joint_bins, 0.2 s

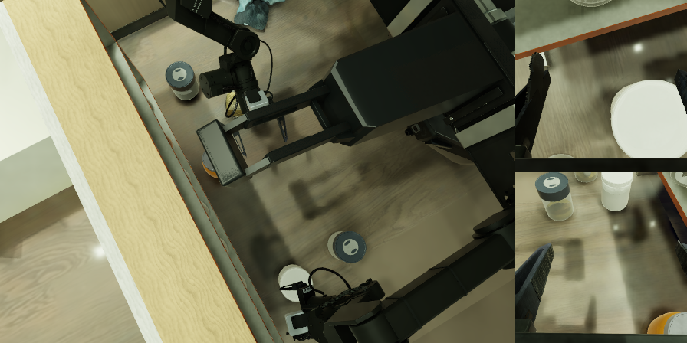R joints 32 84 -30 -56 34 -71, 272 -61 275, 13 92 -37, 99 -14 1, 100. L joints 5 95 -36 -84 -13 8, 401 332 157, 66 -14 -74, -24 -97 -3, 99. Camera 382 118 1055, -8 -16 -98, -89 46 0

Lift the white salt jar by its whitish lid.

128 128 128 128 128 128 254 142 121 132 154 93 166 255
